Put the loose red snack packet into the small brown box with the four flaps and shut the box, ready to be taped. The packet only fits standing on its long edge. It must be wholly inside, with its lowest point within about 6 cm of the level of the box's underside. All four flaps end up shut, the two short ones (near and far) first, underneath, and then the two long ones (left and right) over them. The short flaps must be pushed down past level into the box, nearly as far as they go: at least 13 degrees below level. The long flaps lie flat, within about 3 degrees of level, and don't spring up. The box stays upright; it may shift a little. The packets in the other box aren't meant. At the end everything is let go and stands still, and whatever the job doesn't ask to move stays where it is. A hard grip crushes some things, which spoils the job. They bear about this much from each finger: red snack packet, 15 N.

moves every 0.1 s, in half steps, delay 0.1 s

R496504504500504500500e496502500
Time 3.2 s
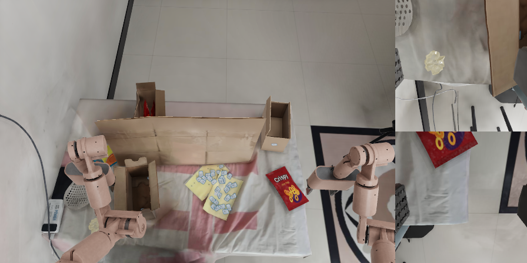C560 R619789347500600501600500496082e636755301 L408791351498600499600502497082e431758309

R487514513500514502500e486506501 L502496504
R476528528502526504500e472512502 L502496504
R463544539502536506500e460518501 L502498504
R452558544500546506500e448520502
R448570546498550506500e438522501
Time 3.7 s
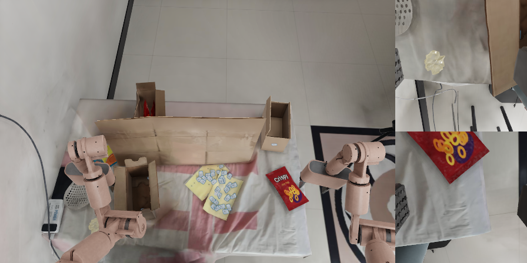C560 R614794353498600502597503477082e632757302 L408792351498600499600502497082e431758309

R442578544498552504500e432522499
R437584537498554504500e428520494
R438586529496552500500e428518492
R438586519496548498500e428514492
R439582511496542498500e431512491
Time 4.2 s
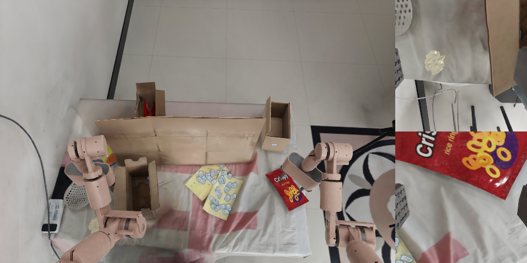C560 R600815365496600502572504431082e614762301 L408792351498600499600502497082e431758309

R444574504496536498500e438508491
R452558500498528496500e450506492
R464542497498520498500e464504493
R476524496498510498500e478502496
R490508497e490500497
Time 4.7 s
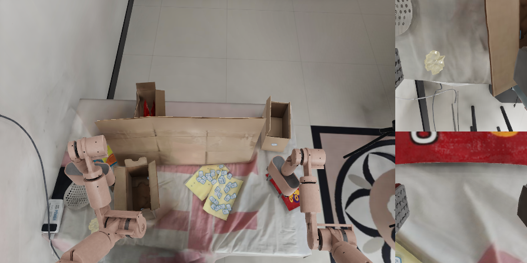C560 R588832367499600501546501411082e600764299 L408792351498600499600501497082e431758309

hold
hold
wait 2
R500512498
R500524500
R500530500
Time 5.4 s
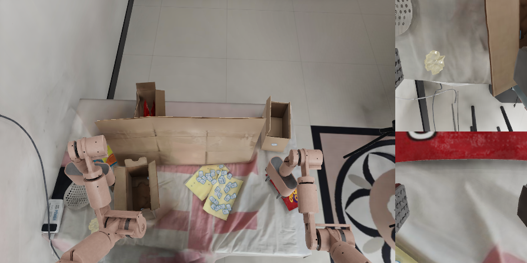C560 R587835367500600500545500410082e599764299 L408792351498600499600501497082e431758309

R500528500
R500528500
R500528500
R502524500500500502500
R504522500
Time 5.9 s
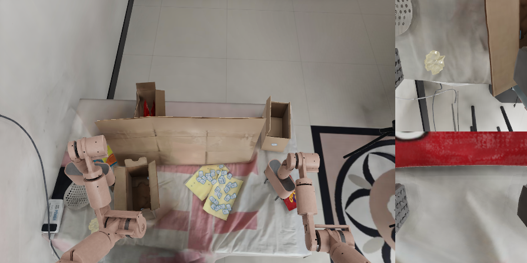C560 R587842367500600500544500410082e599764298 L408792351498600499600501497082e431758309

R508522503
R518514503
R526504504
R530500504
R530498504
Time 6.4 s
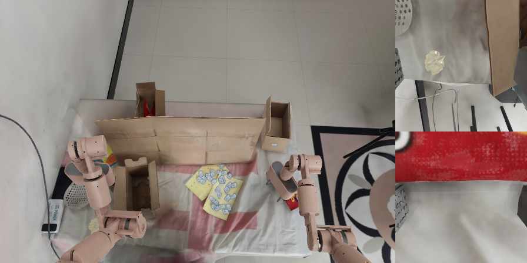C560 R590847367500600500545500410082e600765298 L408792351498600499600501497082e431758309

R526498506
R526500506
R528500504
R530500504
R532500504
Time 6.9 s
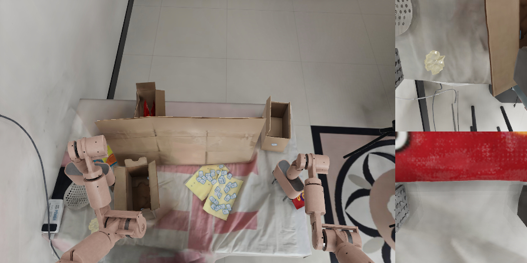C560 R598847368500600500545500411082e604764299 L408792351498600499600501497082e431758309

R526500504
R520498504
R516498503
R510500501
hold
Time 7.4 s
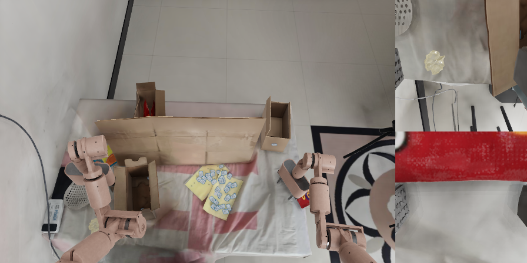C560 R603847369500600500545500410082e607764299 L408792351498600499600501497082e431758309

R496488498
R490476497
R498436500
R508398505
R521392490
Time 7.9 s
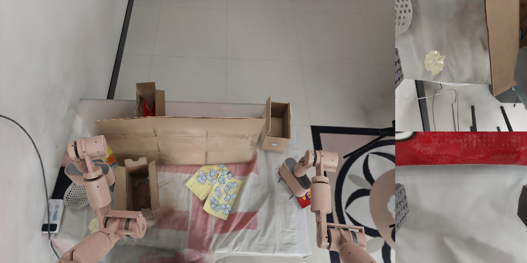C560 R603840368499600499545499411082e608764299 L408792351498600499600501497082e431758309

R532396474
R537398467
R537400465
R523442482
R508484497
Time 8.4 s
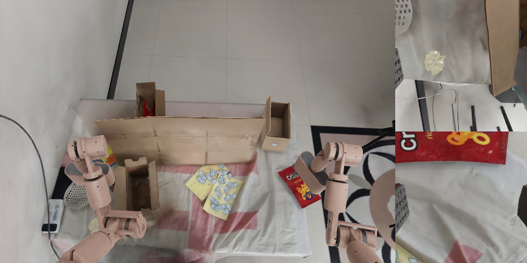C560 R610811362500600500544500410082e615762301 L408792351498600499600501497082e431758309

hold
hold
R494504498502498502500e498504496
R478514496501494508500e495510490
R456528493501488518500e489518483
R433536491504480528500e486526475
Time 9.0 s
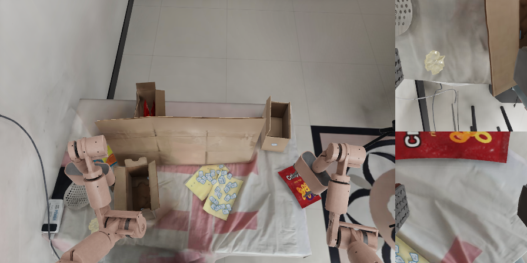C560 R608812362495600501547503412082e615763300 L408792351498600499600501497082e431758309

R413544487507476537500e481534464
R401544484509476543500e477538456
R391540482514478549500e472542448
R389530481520482552500e469546437
R397520484526488554500e469546431
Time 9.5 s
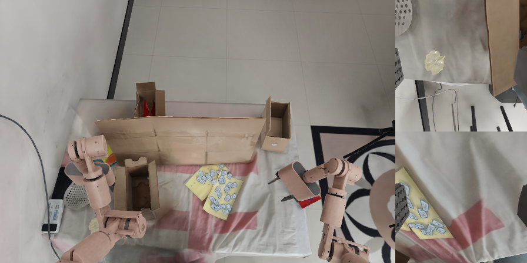C560 R583821359458591506559533426082e609772289 L408792351498600499600501497082e431758309

R409508489530494556500e468544423
R432496497534504553500e466540421
R462490501538514549500e465536413
R494486504539524543500e465532409
R530488504537534535500e467526407
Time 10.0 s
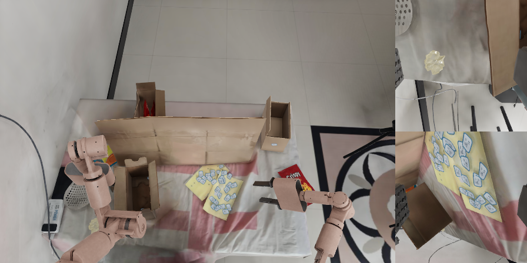C560 R566821359425559529538575445082e602782271 L408792351498600499600501497082e431758309

R566494499538542527500e467520407
R599502490535548519500e467514407
R624512478527552510500e471508411
R643520461522554504500e472504416
R649524445518554497500e474498422
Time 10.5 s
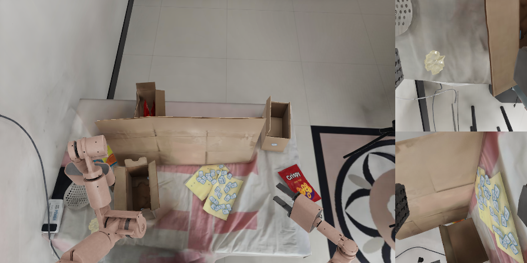C560 R590819358439524575502596471082e593786246 L408792351498600499600501497082e431758309

R650526431513552493500e474494426
R638526424507546490500e479492436
R624522423505540488500e482492444
R602518430501532490500e487492457
R572512445499524492500e490494469
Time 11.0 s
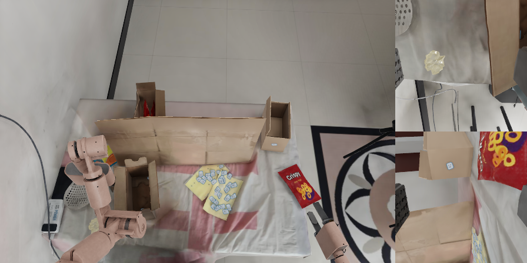C560 R626824341477519596501598481082e588785230 L408792351498600499600501497082e431758309

R541508467500514494500e493496481
R515504487e498498494
R502502496
hold
hold
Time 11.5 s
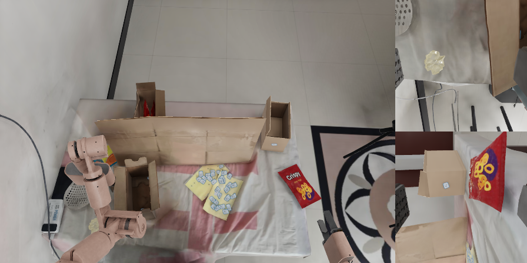C560 R633826334487519597503598481082e586784225 L408792351498600499600501497082e431758309

hold
R499508508500500500491 L500500500500500500464
R499518516500500500490 L500498500500500500464
R498522520500500500495e520504496 L500500500500500500486
R496522520e523504492
R495522516
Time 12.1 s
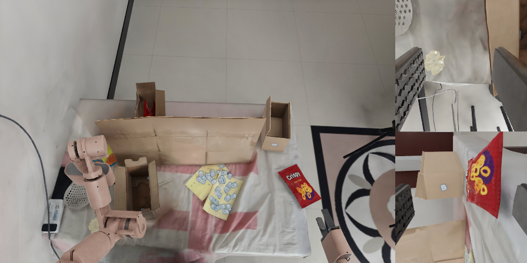C560 R633829337487519597502598481074e588785226 L408792351498600499600501497048e431758309

R499522516
R499516514
R499514516
R499518518
R497522518
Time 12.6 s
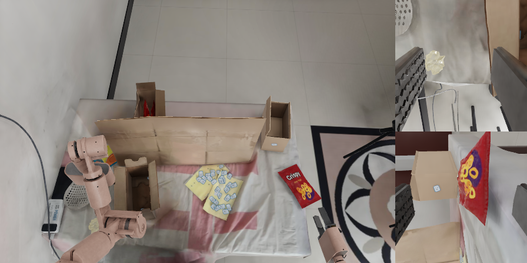C560 R632835341487519597503598481074e591786229 L408792351498600499600501497047e431758309

R497522518e517504511
R499520518e517504509
R499522518
R497516516
R496508520500500502479
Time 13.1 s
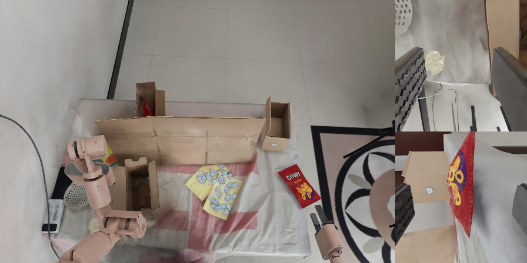C560 R632841345487519597503598481074e594786233 L408792351498600499600501497047e431758309

R498504526500500502479
R498504528500500500491
R496504528
R496504530
R497502518
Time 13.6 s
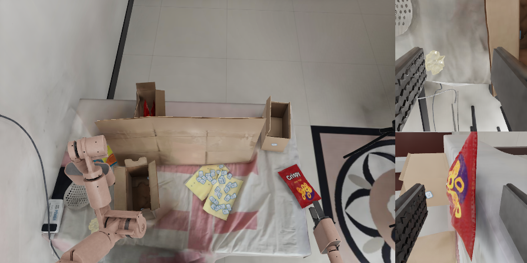C560 R631842352487519597502598481054e594787238 L408792351498600499600501497047e431758309

R497502516
R496504520
R496504522
R498502520
R499502516
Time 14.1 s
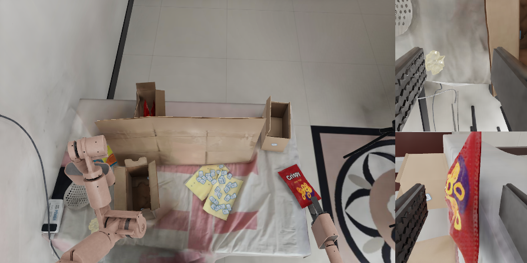C560 R630843357487519597502598481054e595787242 L408792351498600499600501497047e431758309

R499502516
R497502514
R497502514
R499502510
R499502510500498500489
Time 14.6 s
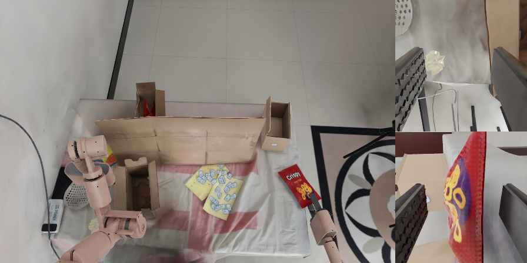C560 R630843360487519597502598481054e596787245 L408792351498600499600501497047e431758309

R499502510500498500489
R499502508500500500495
R500502506
R498500506
R497500508
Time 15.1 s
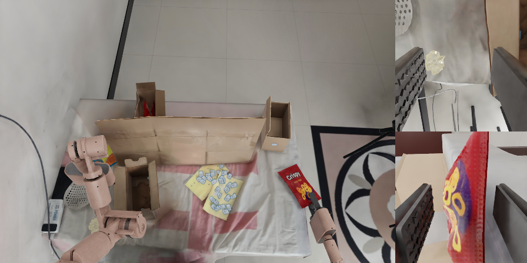C560 R630844362487519597502598481044e597787247 L408792351498600499600501497047e431758309

R500502506
R500502506
R500500506
R500500506
R500502504
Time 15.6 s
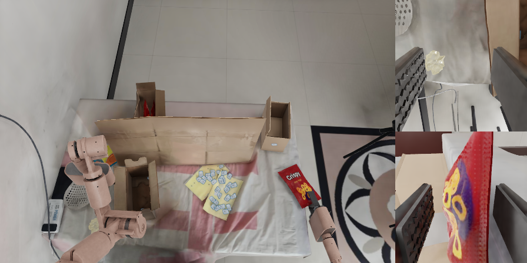C560 R630844364487519597502598481044e597787248 L408792351498600499600501497047e431758309

R500500504
R500500504
R498502506
R498502506
R500500504
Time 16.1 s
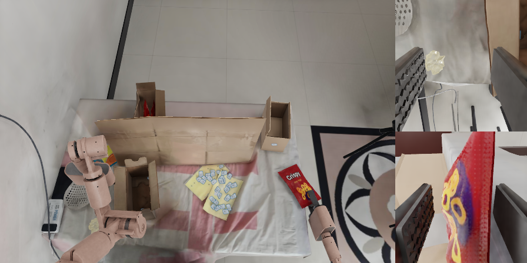C560 R629845365487519597502598481044e597787249 L408792351498600499600501497047e431758309

R500500504
hold
hold
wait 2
R500500500500500500495
R500500500500500500495
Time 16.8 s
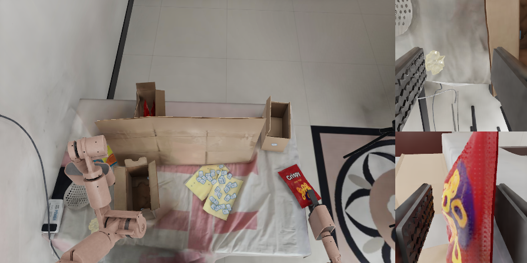C560 R629845365487519597502598481044e597787250 L408792351498600499600501497047e431758309

R500500500500500500495
R500500500500500500495
R500500500500500500495
R500500500500500500495
R500500500500500500495
